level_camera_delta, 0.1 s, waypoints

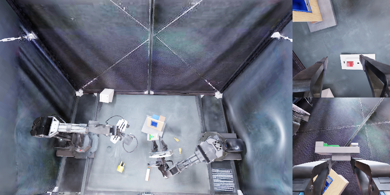R 67 989 217, -29 -39 87, 79 -61 -1, 31. L -126 1059 277, 37 91 19, -51 37 -78, 57. Camera 1251, 0 90 44, 100 -1 0

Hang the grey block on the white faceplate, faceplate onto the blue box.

R500500501499500500469 L469533514483449503501
